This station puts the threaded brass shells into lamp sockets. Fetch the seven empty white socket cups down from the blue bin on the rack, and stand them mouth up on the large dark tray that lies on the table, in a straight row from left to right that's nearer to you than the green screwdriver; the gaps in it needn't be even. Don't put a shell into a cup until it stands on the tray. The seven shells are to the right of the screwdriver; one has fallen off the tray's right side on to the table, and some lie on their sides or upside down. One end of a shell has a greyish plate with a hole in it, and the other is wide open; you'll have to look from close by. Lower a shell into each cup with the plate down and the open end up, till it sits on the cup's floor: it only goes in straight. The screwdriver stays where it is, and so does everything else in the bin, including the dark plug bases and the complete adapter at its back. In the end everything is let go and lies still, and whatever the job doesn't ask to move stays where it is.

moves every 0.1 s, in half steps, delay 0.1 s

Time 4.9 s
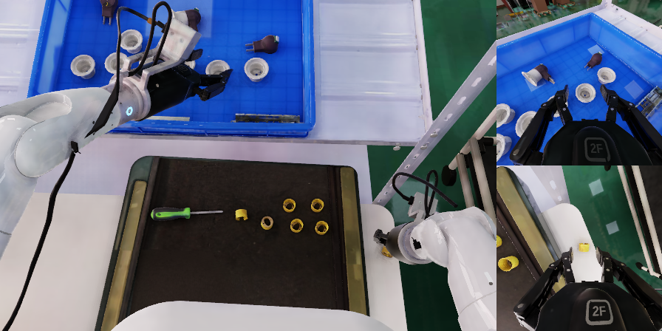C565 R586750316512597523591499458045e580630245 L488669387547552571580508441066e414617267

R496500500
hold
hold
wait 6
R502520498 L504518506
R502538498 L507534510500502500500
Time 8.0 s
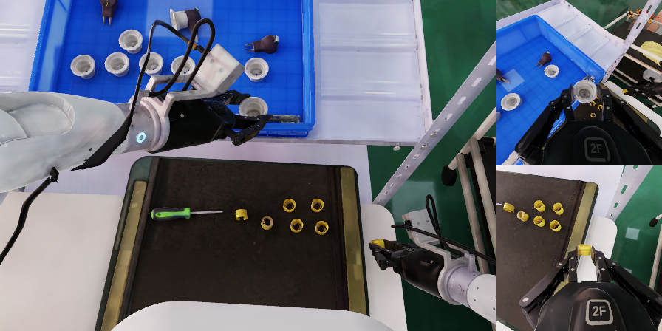C565 R569735313467578553593516534024e603632210 L511660344562565545562495421048e409607268

R491460517579494509490e449614349 L540538433488514501490
R483466519583508509490e400646338 L551558413486520501490
R508482504572520504490e385638349 L540550427488516501490
R530500492562524500490e375624385 L538560436490514499490
R537516482552520499490e376604435 L547576423490518495490
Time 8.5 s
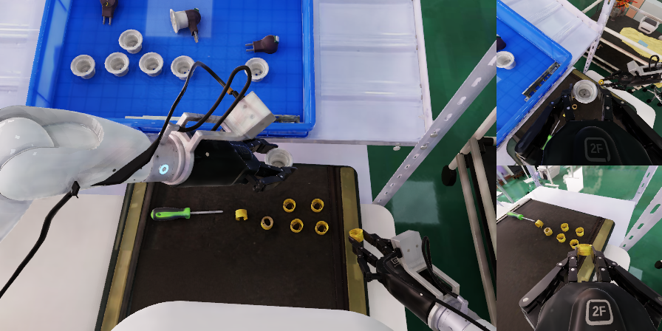C565 R562730317462549578590503543024e593648195 L521671328567568530550489414048e412614266

R527518480532516500490e410568465 L558608402487520491490
R511508485518512503490e447536483 L555616409491516489490
R498502494504506506490 L549626417497512486490
R500494504 L547630423501508484490
L540640429505498486490
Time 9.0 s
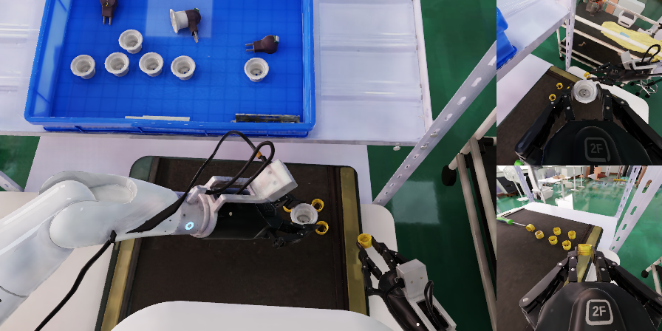C565 R565732315466540585593499537024e582657189 L534699310577560523539484409048e414635255

L536644436509492487490
L532644440514484497490
L527648450512474505490
L532630458515476513490e592614358
L533624456509474517490e621598352
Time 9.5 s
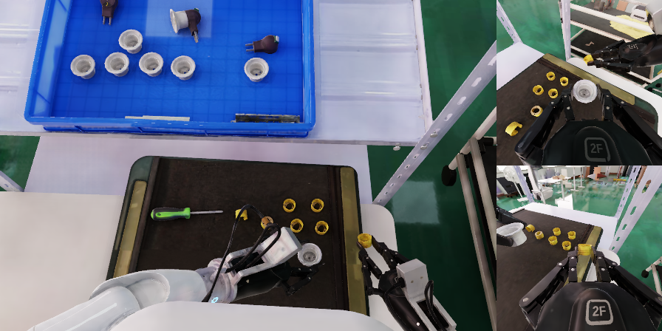C565 R565732315467540585593499537024e582657189 L538728305571557540551496414048e420656237

L526600460501482512490e594558400
L524572464496492504490e551522457
L511532485
L506506498
L504496502
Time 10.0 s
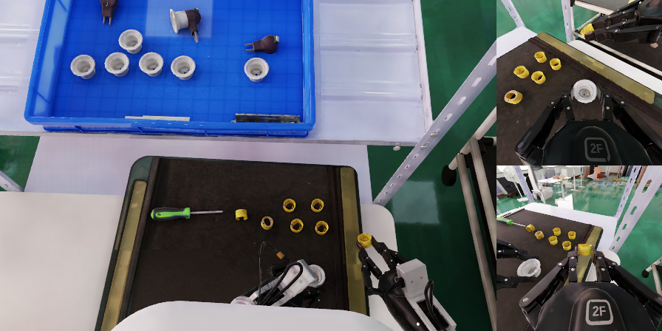C565 R565732315466540585593499537024e582657189 L541743299564561546558500419048e433666222

hold
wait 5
L500512502
L502524502
L498522502500500502519
L498506504502502502519
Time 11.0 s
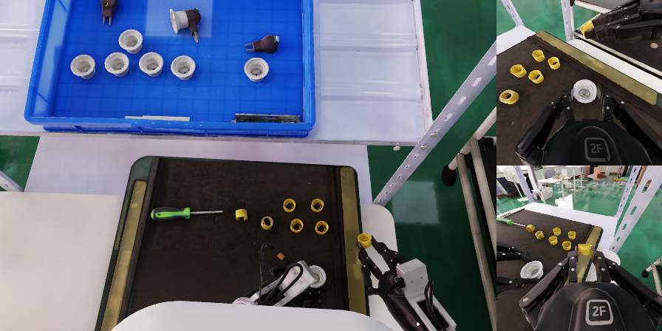C565 R565732315466540585593499537024e582657189 L542746299564561546558500419056e433666223

L500498504500500500515
L496502502
L494504502
L496502502
L496502502
L496478502
L496454502500502498500
